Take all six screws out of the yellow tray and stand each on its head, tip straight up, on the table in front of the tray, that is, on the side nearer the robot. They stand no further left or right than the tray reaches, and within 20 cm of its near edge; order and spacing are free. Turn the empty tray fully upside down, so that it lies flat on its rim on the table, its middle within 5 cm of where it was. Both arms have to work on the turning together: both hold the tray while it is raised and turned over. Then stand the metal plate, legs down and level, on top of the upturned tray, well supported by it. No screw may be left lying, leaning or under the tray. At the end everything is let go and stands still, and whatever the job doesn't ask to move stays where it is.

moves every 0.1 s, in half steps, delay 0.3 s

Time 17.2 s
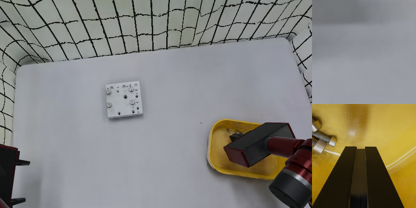C573 R563671274481595527414497450000e609632203 L417654244500600500496500600077e453623203

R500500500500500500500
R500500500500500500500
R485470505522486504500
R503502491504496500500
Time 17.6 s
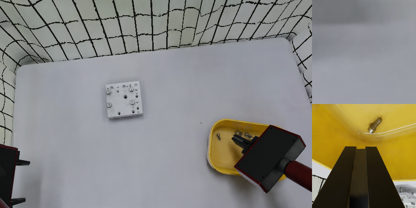C573 R563666272467582547430512430000e620642191 L417654244500600500496500600077e453623203

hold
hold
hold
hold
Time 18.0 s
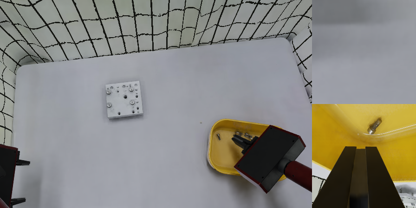C573 R562664272465580549432515429000e620642191 L417654244500600500496500600077e453623203

R499498502494506498514
R499496502487510495507
R496490500474520490505
R496484500463528484505
R492480499460530481514
R496482494461530479511
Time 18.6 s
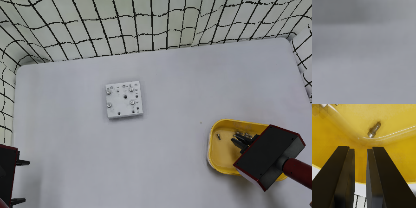C573 R563665272474587542425510434009e614637197 L417654244500600500496500600077e453623203

R492492497468522484513
R489502502473518488510
R485512507477516492514
R480516514482512496511
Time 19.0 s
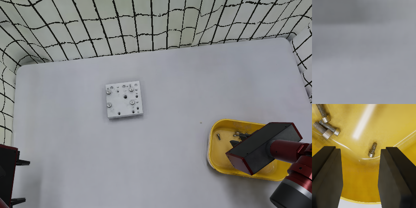C573 R562663270492598521415504448026e603626208 L417654244500600500496500600077e453623203

R484518515486510497500
R486516514489510496500
R490510511492506497500
R493502508496504499500
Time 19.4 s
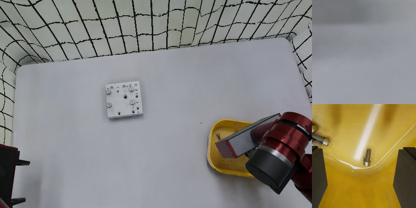C573 R559667272499600504409501458044e596613216 L417654244500600500496500600077e453623203

R497500503
Re509498505
Re509500505
R506500502
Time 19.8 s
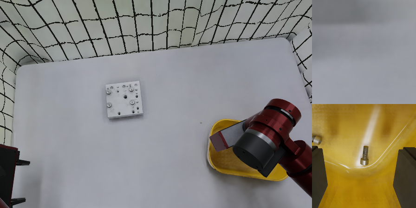C573 R557668274500600500408500461044e594607219 L417654244500600500496500600077e453623203

hold
hold
hold
hold
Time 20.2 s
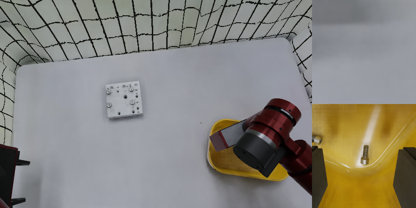C573 R557668274500600500408500462044e594607219 L417654244500600500496500600077e453623203

hold
hold
R500510500500502500484
R498518499500502500484
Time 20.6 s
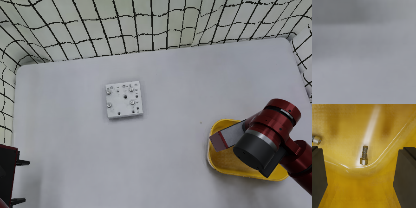C573 R557668274500600500408500461044e595607219 L417654244500600500496500600077e453623203

R496534499500506500477
R494548498500508500482
R495546496500506500493
R497538497
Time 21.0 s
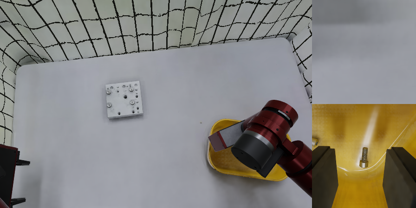C573 R556672274500600500407500464018e594607219 L417654244500600500496500600077e453623203

R499526497
R501514498
R501510498
R501508498
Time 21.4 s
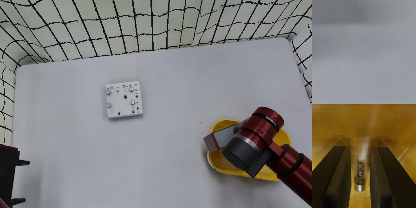C573 R556680274500600501406500467012e593608217 L417654244500600500496500600077e453623203

R500506500
R500504500e500490504
R500502500500500500488
R506502502501502498488
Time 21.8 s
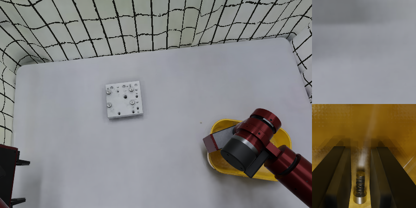C573 R556682274500600500406500467012e593608217 L417654244500600500496500600077e453623203

R500502500
hold
hold
hold
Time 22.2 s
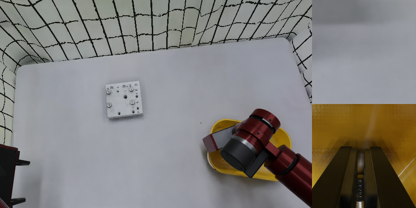C573 R556682274500600501406500467004e593608217 L417654244500600500496500600077e453623203

hold
R501494498
R501486498
R500478500502498505496
R500472500504496508496
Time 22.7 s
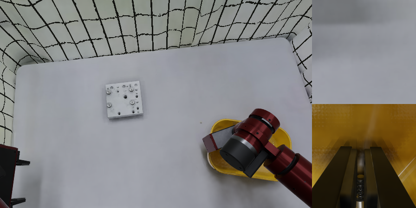C573 R556682273500600500406500467004e594608217 L417654244500600500496500600077e453623203

R503480499506494513496
R500486500509492516496
R503490497512492519496
R504486495513490522496
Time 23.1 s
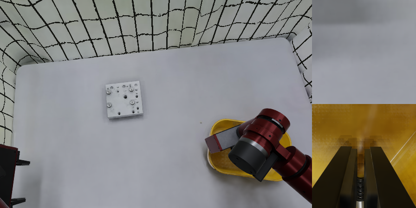C573 R556677273496600503406497465004e598612217 L417654244500600500496500600077e453623203

R505484491516488525496
R505482491520488527496
R507478486524486526496
R507474481530484524496e559558445
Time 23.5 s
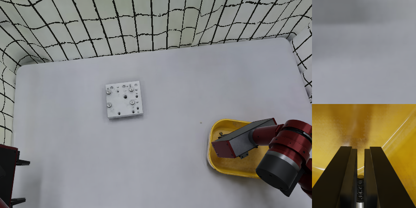C573 R555672273477596513412485455004e609625211 L417654244500600500496500600077e453623203

R507472475538482518496
R511472470546480513496
R511470459554478503496
R512470451563476491496
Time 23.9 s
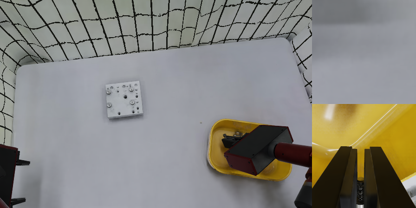C573 R556667271460587528420482443004e618636201 L417654244500600500496500600077e453623203

R512474445568474476496
R513482441571474464496e551522391
R508490443569474453496e541512402
R508498443565478445496
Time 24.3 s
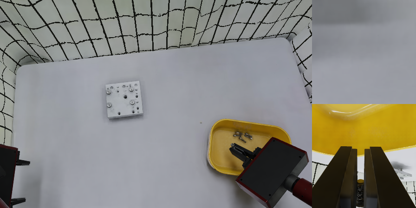C573 R558657262454565561434520428004e632646180 L417654244500600500496500600077e453623203

R507502447562480437496
R507510452558482430496
R505516457554484424496
R506520462549488420496e503498486
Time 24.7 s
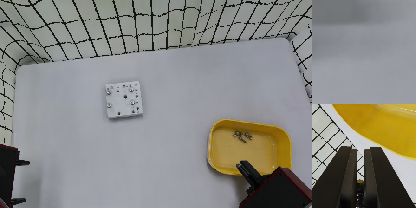C573 R560654253463546581460570441004e640648166 L417654244500600500496500600077e453623203

R502524465545490419496e492500486
R502528467541490417496
R502532471536492415496
R503534474535494413496
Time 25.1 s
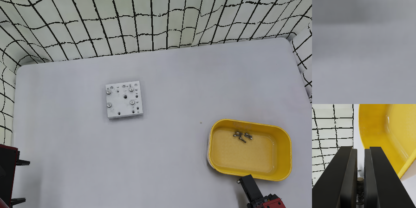C573 R562657245476529593516595475004e643647162 L417654244500600500496500600077e453623203

R501536475533496412496
R501540475530498413496
R499540478527500416496
R499538480524500417496
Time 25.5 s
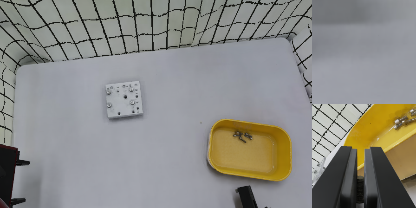C573 R564665238487512598579561503004e639647162 L417654244500600500496500600077e453623203

R499528485515500442496
R499518491509502465496
R500508496504502482496
hold
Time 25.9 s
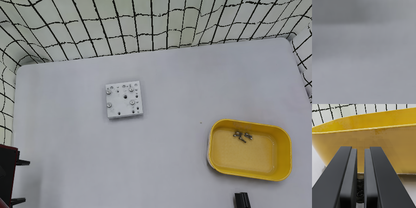C573 R564671235491502600599512509004e633648162 L417654244500600500496500600077e453623203

hold
hold
R498506499
R498512499
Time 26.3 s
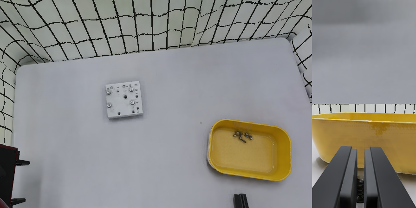C573 R564673234492500600600500508004e631648162 L417654244500600500496500600077e453623203

R498516499
R500516500
R500512500
R500508500
R500504500500500500514
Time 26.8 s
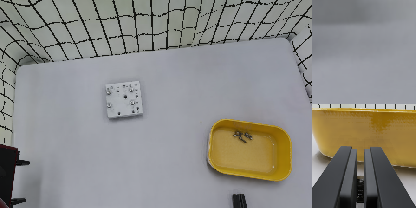C573 R564676234492500600600500508004e630648162 L417654244500600500496500600077e453623203

R500502500500500500510
R499500502
hold
hold
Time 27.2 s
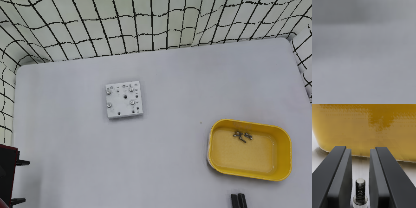C573 R564677234492500600600500508016e629648162 L417654244500600500496500600077e453623203

hold
R501492498
R499484497
R503464497498500506500
R505446498497500509500
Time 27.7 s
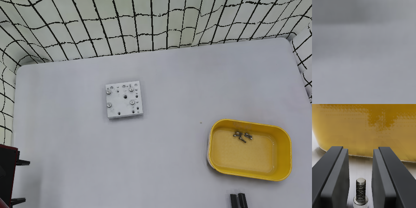C573 R563676234492500600600500508015e630648162 L417654244500600500496500600077e453623203

R514444507488500527500
R520446516479502545500
R526450527473504560505
R528452534468506574505
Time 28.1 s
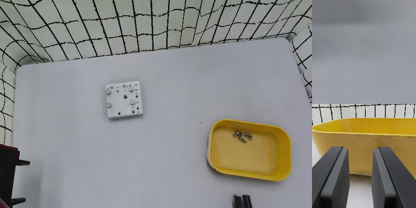C573 R564668233491503600599508508015e634648161 L417654244500600500496500600077e453623203

R530452545464508580505
R527454555462510584500
R522458568462514584506
R518464577461516583505
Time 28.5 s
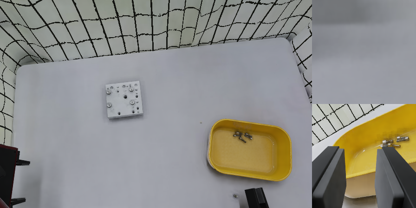C573 R569657241488523597579561496021e642647161 L417654244500600500496500600077e453623203

R514476582456522578505e452508514
R511486585449528573500e421510528
R506500577442536564506
R503508572437540554505
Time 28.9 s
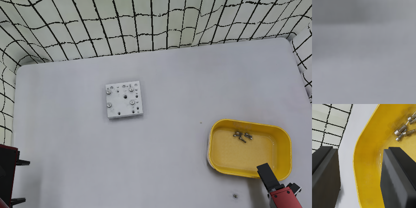C573 R573651254480540589535588468027e642647163 L417654244500600500496500600077e453623203

R500516553435542538511
R501522537433544526510
R501524522438542513500
R500526511440538506500
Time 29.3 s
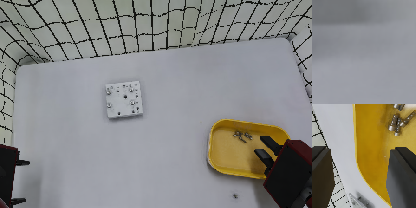C573 R576655269481570569485568428038e622646176 L417654244500600500496500600077e453623203

R500524504449534500500
R504524501453532495500
R505524498457528495500
R505518498462524494500
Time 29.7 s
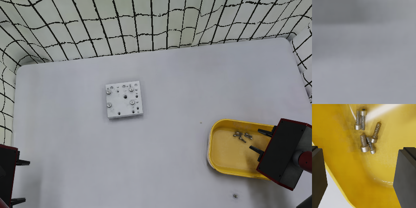C573 R577663271491594534455526415044e606635197 L417654244500600500496500600077e453623203

R503514497474518495500
R502506501486510497500
R503504499492504499500
hold
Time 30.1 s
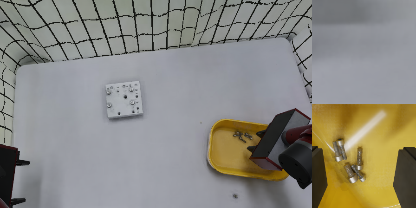C573 R578668270499600503437502422044e601625210 L417654244500600500496500600077e453623203

hold
hold
hold
R499508502500500500484
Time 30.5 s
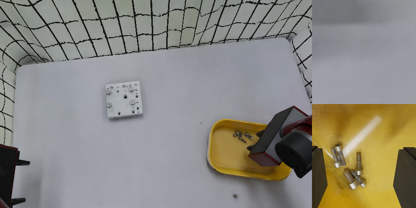C573 R579669270500600500436500423044e601622212 L417654244500600500496500600077e453623203

R499518502500500500484
R502534501500498500477
R501548503501496498482
R502546501501496498493
R503538499
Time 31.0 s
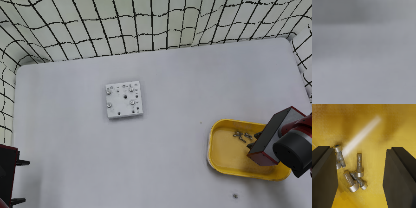C573 R578671270500600500436500423024e601623212 L417654244500600500496500600077e453623203

R503526499
R501516498e513502505
R500510500e513500505
R506508502
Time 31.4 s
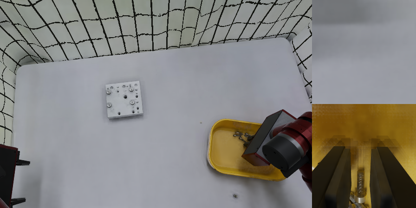C573 R579680271500600501438501422012e603625210 L417654244500600500496500600077e453623203

R497504503
R492502505
R491498507
R491498507
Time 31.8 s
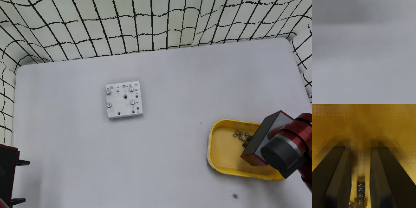C573 R579682271500600501438501422012e604625211 L417654244500600500496500600077e453623203

R494502504
R497504501
R498502499498500499488
R500502500498500499488
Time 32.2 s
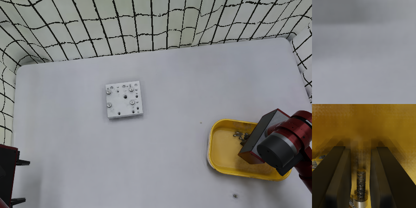C573 R577682272500600501438501422012e603624212 L417654244500600500496500600077e453623203

Re511502504
Re512502502
hold
hold
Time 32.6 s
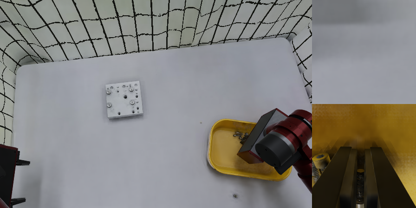C573 R576683272500600500438500422005e603623212 L417654244500600500496500600077e453623203

hold
hold
hold
hold
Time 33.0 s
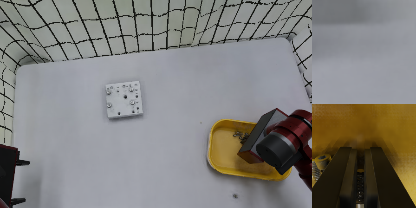C573 R577683272501600500438500422005e604623213 L417654244500600500496500600077e453623203

hold
R500492500
R500486500
R500474500508494501496
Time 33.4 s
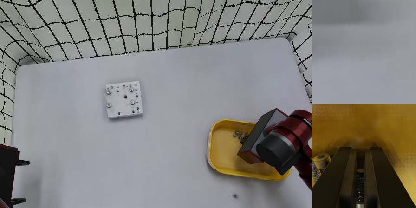C573 R577683272501600500438500422005e604623213 L417654244500600500496500600077e453623203

R500466500515488501496
R502470501523480500496
R502472501532474501496
R504474495537470499496
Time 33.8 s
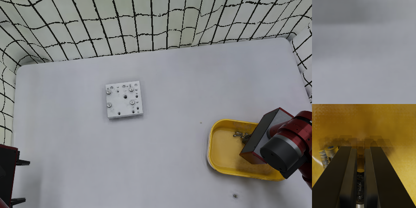C573 R577678273500600504440503420005e605625211 L417654244500600500496500600077e453623203

R505472493539468498496
R505470487544466495496
R506466483548464490496
R505466470552458485496
